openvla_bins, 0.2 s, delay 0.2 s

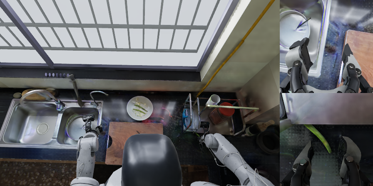R 455 333 1288, 3 17 98, 100 3 -3, 46. L -298 226 1201, -8 -24 97, 99 -11 5, 59. Camera 1516, -1 -44 -90

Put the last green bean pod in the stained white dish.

128 128 128 128 128 129 84 128 128 128 128 128 128 127
